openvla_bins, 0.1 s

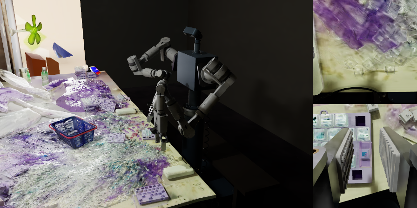R -49 102 1900, -40 88 28, -11 -34 93, 22. L 22 227 1509, 0 93 36, -34 -33 88, 81. Camera 841, 0 -94 -34

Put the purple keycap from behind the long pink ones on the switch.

done
